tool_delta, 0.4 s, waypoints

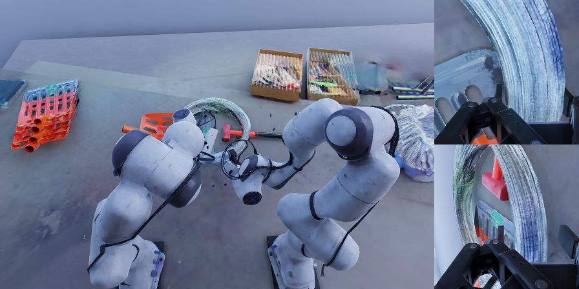R 45 1011 606, -19 53 83, 12 85 -52, 67. L -103 1050 629, 15 99 0, -28 5 -96, 63. Camera 1093, -2 83 56, 100 2 0

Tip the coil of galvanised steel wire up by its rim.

R497492502503500501501 L505498480499503499459
